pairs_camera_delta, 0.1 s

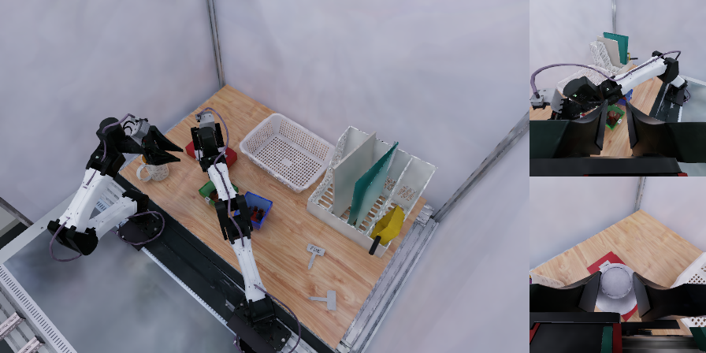R -232 -162 1396, -22 -61 76, 97 -19 13, 61. L -280 -74 1102, 100 5 -4, -6 84 -54, 30. Camera 1235, 0 -55 -84

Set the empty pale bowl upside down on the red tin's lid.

R: position x=+2 y=-10 z=-1 rotation rx=+1.7 ry=-0.3 rz=-0.4 grip=-41 | L: position x=+0 y=-1 z=+3 rotation rx=-0.1 ry=-0.3 rz=-0.3 grip=-1
